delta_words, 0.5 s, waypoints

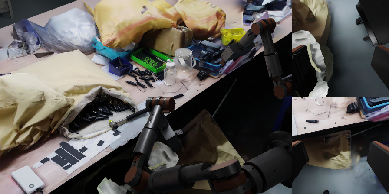R 412 1100 1779, -27 86 43, 84 0 54, 72. L 126 1220 1286, 38 91 15, 35 1 -94, 72. Base. Head 0 43. Camera 1385, 0 60 80, 100 0 0

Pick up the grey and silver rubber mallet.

R right 0 L right 27 up 14 away 28 tipnear 1 cw 11 tipleft 1 close 1 B500500498
